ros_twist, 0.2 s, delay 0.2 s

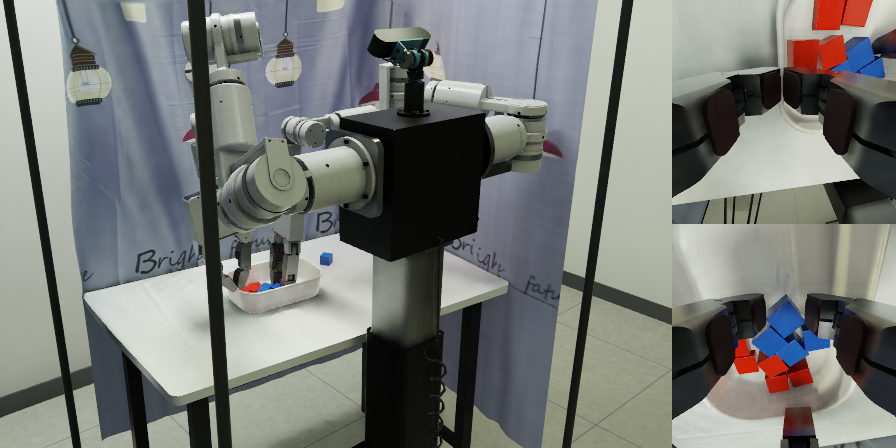R 420 66 28, -4 14 -99, -96 27 7, 54. L 436 205 63, -10 -12 -99, -13 -98 13, 17. Camera -1034 1085 863, 72 -60 -34, -64 -77 0

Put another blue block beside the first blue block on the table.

right_twist: {linear: {x: 0.006, y: -0.001, z: 0.000}, angular: {x: 0.00, y: 0.00, z: 0.00}}
right_gripper: {position: 0.045}
left_twist: {linear: {x: 0.000, y: -0.001, z: -0.002}, angular: {x: 0.00, y: 0.00, z: -0.01}}
left_gripper: {position: 0.016}
